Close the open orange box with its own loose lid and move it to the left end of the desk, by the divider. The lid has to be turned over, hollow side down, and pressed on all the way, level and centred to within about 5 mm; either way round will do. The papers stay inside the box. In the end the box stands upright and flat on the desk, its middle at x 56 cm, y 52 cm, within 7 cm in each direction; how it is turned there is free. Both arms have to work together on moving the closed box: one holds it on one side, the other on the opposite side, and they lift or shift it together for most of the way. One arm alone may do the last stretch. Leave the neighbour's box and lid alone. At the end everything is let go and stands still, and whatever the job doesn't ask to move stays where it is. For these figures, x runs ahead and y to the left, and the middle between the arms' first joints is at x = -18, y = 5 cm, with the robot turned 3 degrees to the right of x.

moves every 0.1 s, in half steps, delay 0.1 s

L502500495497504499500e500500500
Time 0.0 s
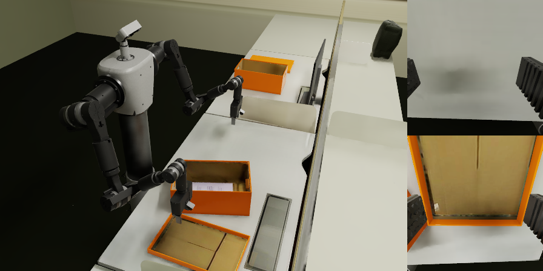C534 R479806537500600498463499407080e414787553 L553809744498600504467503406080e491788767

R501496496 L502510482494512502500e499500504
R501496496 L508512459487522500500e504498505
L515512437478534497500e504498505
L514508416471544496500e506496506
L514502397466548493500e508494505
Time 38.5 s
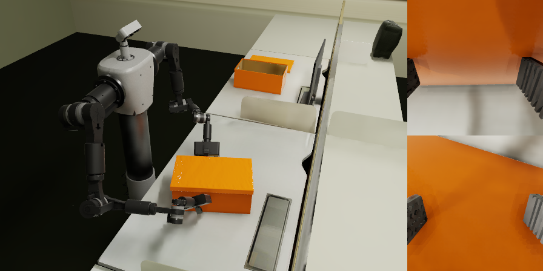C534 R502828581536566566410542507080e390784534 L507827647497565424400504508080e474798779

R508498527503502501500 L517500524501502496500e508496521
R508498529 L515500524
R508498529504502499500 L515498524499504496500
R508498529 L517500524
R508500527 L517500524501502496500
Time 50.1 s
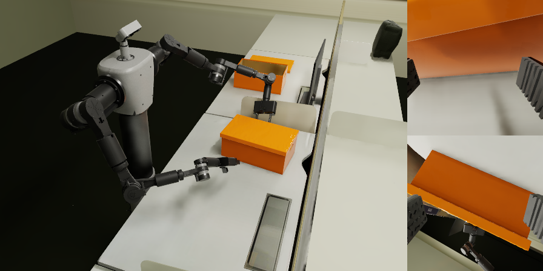C534 R542810638560551561420543543080e421781556 L598815745484569430415526546080e528739804

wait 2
L499494498e498502505
L501476496504502499500e498500511
L502454493508504499500e497494516
L504434494512504498500e498490518
L504418494516502496500e496490523
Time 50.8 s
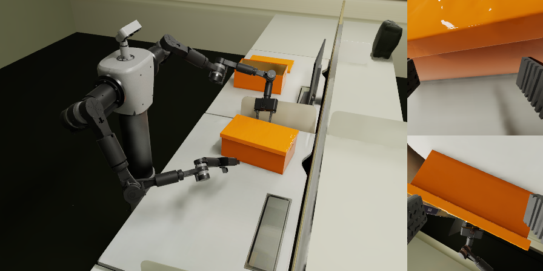C534 R542810638560551561420543543080e421781556 L598804743482574436416522549080e528738807

L504408499519500493500e495488527
L503404501519498489500e494486530
L502404506521496486500e493486528
L499410509519494487500e494486525
L499422509514492486500e495488521
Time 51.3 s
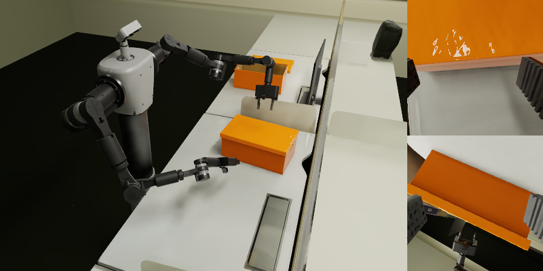C534 R542810638560551561420543543080e421781556 L598783744491585449415521549080e527736812

L499440509510494488500e495492517
L498464505508496493500e497494510
L499484503e499496504
hold
hold
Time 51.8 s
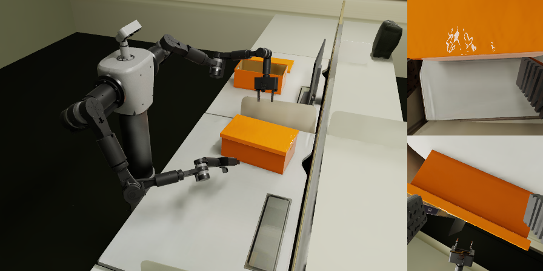C534 R542810638560551561420543543080e421781556 L598774745498588453415523547080e526735814

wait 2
L497508492503500501500e502504493
L488530472508500505500e509514471
L471556444519502510500e515524441
L457576416528502513500e521534411
L445582390536504510500e520538384
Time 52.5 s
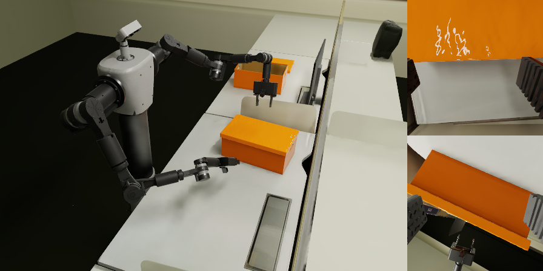C534 R542810638560551561420543543080e421781556 L593784737493594467413511549080e528738803

L437576374541504507500e517540364
L430562361542504499500e509536348
L429542351543504489500e497530339
L429516347539502479500e487522336
L431492346533502473500e477514338
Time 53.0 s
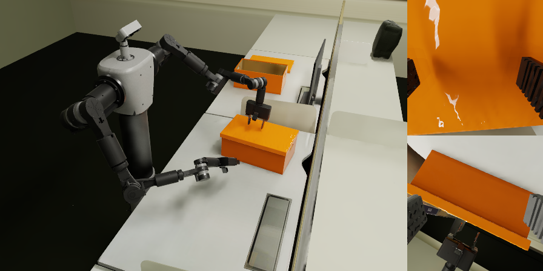C534 R542810638560551561420543543080e421781556 L578798705499600507412496548080e529746768

L434472354525502470500e469504350
L438458365518500468500e464498366
L445454384512500470500e466492389
L455460412506500476500e471492419
L472474446503500484500e481496454
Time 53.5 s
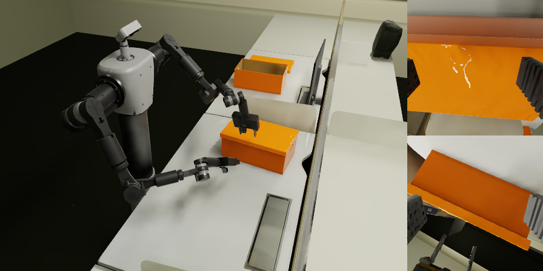C534 R542810638560551561420543543080e421781556 L564789675525594523412512546080e522746739

L487490477e491498482
L496498495
hold
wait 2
L504544501e494516506
L511640507e480554520
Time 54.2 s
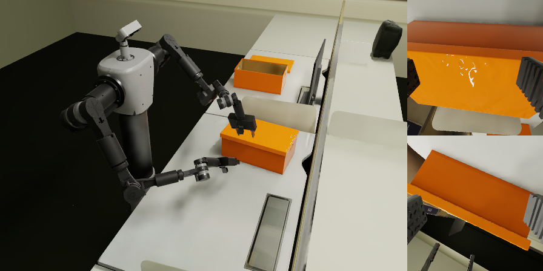C534 R542810638560551561420543543080e421781556 L564789671529593522413516546080e519749735

L508712523e465582532
L497686533e466572529
L491588522e482534515
L495524508
hold
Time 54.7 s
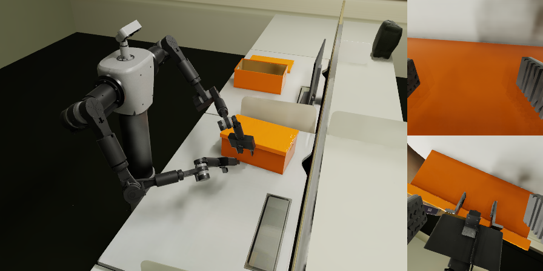C534 R542810638560551561420543543080e421781556 L565823676528593524412514546080e515759740

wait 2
L502500506
L506500511
L507500512
L509500518e481526505
L512500521e479530506
L507506519
